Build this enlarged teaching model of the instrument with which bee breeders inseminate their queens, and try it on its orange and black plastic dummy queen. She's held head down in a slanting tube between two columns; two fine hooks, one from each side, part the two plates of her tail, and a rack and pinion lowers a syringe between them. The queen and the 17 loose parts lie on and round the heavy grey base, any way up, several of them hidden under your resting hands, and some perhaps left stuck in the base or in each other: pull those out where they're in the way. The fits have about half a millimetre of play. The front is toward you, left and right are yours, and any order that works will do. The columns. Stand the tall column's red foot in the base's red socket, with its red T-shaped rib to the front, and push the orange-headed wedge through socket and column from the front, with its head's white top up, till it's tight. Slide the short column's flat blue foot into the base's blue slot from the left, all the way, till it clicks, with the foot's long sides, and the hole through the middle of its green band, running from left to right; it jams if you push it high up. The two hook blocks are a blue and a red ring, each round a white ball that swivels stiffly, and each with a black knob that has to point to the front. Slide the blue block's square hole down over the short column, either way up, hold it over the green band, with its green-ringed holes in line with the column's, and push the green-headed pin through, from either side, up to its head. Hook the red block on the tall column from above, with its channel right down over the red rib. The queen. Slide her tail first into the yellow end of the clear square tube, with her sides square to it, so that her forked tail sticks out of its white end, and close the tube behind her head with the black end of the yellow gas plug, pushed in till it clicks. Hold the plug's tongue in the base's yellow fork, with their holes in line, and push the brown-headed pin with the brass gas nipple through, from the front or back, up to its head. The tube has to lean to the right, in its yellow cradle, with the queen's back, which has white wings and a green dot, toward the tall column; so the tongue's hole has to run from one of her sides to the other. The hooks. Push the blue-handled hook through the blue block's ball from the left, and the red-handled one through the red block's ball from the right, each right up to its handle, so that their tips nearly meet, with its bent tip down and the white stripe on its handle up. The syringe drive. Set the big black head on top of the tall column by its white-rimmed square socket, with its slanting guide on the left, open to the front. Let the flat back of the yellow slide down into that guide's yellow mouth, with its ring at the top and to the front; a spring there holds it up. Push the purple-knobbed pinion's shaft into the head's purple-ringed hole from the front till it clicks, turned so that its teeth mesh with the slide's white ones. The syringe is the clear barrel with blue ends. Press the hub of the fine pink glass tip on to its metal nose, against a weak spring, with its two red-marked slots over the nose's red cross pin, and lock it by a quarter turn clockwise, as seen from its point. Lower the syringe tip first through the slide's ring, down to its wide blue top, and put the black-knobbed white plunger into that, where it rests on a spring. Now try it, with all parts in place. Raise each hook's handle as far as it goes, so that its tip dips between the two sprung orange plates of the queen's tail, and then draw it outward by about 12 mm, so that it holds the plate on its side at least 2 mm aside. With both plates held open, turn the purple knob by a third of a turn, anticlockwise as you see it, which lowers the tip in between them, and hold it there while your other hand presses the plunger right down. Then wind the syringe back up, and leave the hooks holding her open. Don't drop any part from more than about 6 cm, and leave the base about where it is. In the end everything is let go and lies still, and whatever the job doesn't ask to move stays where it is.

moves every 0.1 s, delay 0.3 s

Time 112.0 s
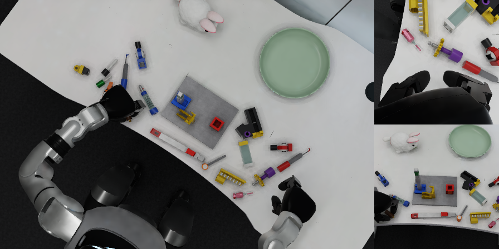C586 R564835225471594518551500586020e539800166 L462847279508598483588501548015e411807240

L501496502
L501496503
L501496502
L501497501
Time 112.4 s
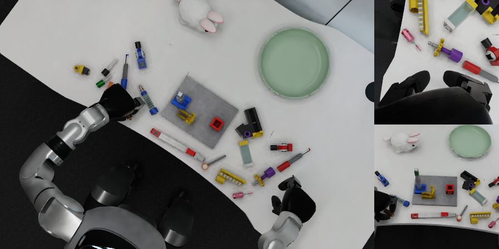C586 R564835225471594518551500586020e539800166 L462846280508598484587501550015e411807239

L501498501
hold
hold
hold
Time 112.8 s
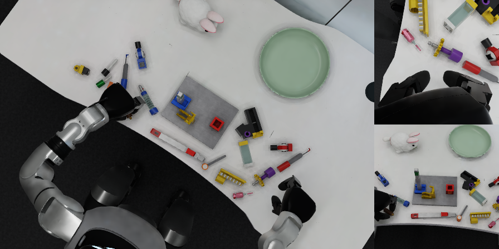C586 R564835225471594518551500586020e539800166 L462845280509598485587500550015e411807239

hold
L499504500
L499507500
L499507500
L500509499
L501509498
L501508498
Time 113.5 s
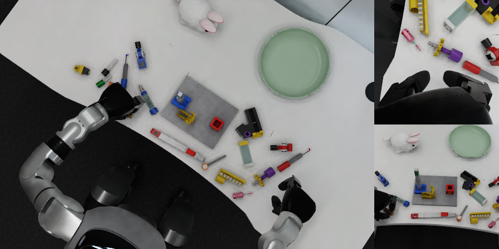C586 R564835225471594518551500586020e539800166 L462846281510599486587499550015e411807239

L501508498
L501509498
L501508498
L500506498
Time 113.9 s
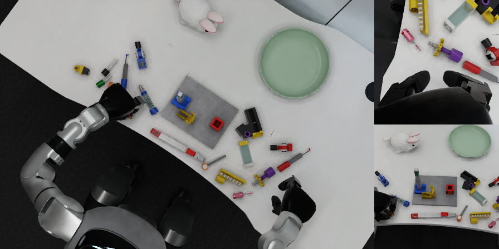C586 R564835225471594518551500586020e539800166 L462848281510599486587499550015e411808239

L501503499
L501502499
L501502498
L501503497
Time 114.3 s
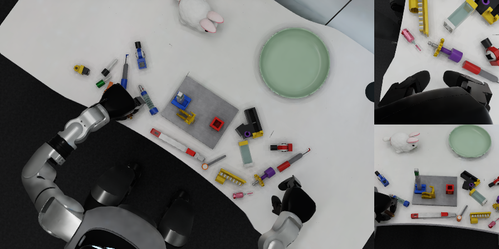C586 R564835225471594518551500586020e539800166 L462850281510599486587499550015e412808239

L500502498
hold
hold
hold
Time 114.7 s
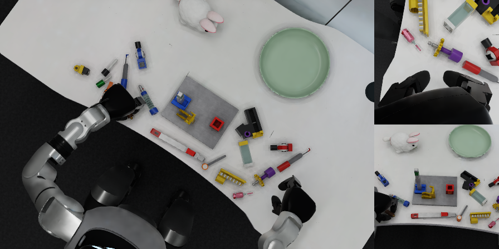C586 R564835225471594518551500586020e539800166 L462850280510599486587499550015e412808239

L499501499500500500518
L500501499500500500518
L499501499500500500515
L499501499500500501510
L498502499499500501508
L498502499499500501508
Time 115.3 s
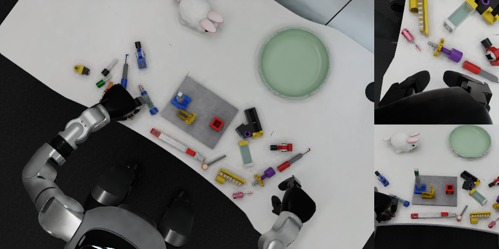C586 R564835225471594518551500586020e539800166 L462850280511598486587497550020e412808239

L499502499499500501507
L498502499499500501507
L499501500500500501507
L499501500500500501506
L499501500500500501506
L499501500500500501507
L499501500500500501507
L499501500500500500506
L499501499500500500506
L499494501500500500506
L498487502500500500506
L499481502500500500507
L502475505501499497506
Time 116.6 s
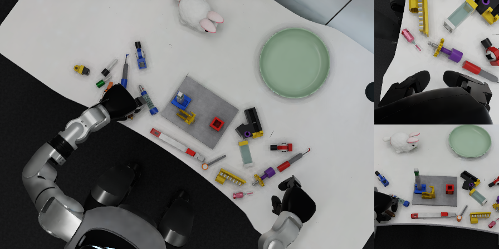C586 R564835225471594518551500586020e539800166 L462850280510599486587498549022e412808239

L501477508502499495505
L498483509502500495505
L497487509502500495505
L498489509502500496505
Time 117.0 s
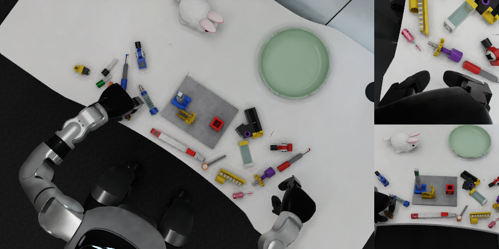C586 R564835225471594518551500586020e539800166 L459846280505599484587504550024e410806239

L498489509503500496505
L498489509503500496500
L499488510503500495500
L500489509502500495500
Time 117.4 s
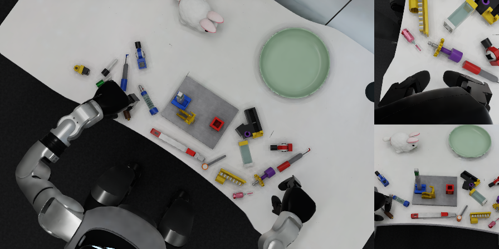C586 R564835225471594518551500586020e539800166 L456845282505598483587505550024e409805240

L502490507502500495500
L505490507503500495500
L506489507504500495500
L506489506503499496500
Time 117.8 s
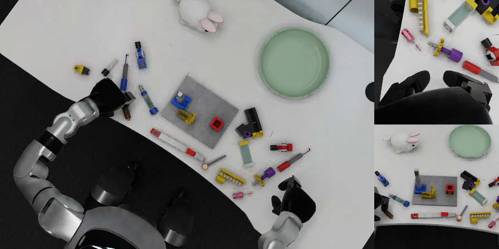C586 R564835225471594518551500586020e539800166 L454845283505598482587505549024e408804240

L506489506503500496500
L506490506503500496500
L505492504503500496500
L503495503502500498500
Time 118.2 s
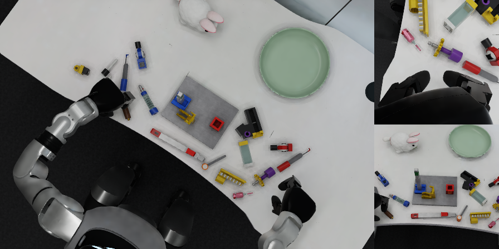C586 R564835225471594518551500586020e539800166 L454844283506598483587504550024e408804240

L502497502
hold
hold
hold
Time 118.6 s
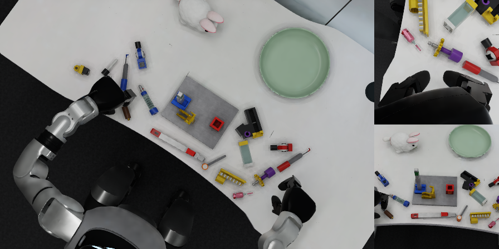C586 R564835225471594518551500586020e539800166 L456842284509599485587500550024e408804241

hold
L509503493500510500496
L519505485500520500500
L516505487500517500500
L507505492500509501500
L501504496
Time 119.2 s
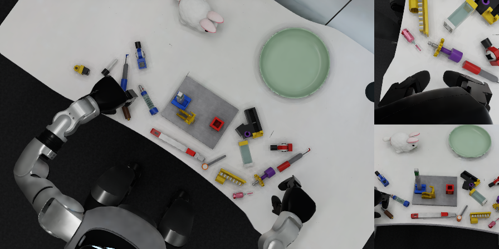C586 R564835225471594518551500586020e539800166 L459842283508598485591499541024e409803242

L501502498
L501501499
hold
L501502499
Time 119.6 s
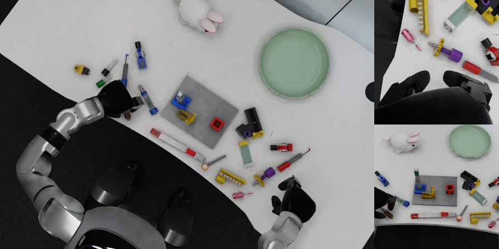C586 R564835225471594518551500586020e539800166 L460843281506599484594500534024e410803243

L501502499
L501506499
L501510498
L500511498
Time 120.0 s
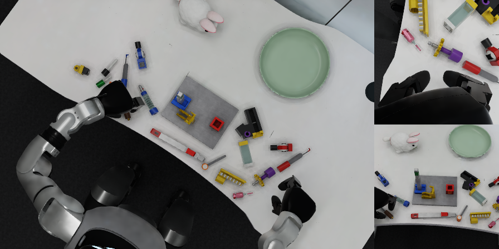C586 R564835225471594518551500586020e539800166 L460844281506599484594500534024e410804243

L500510498
L500509499
L500509498
L500508498
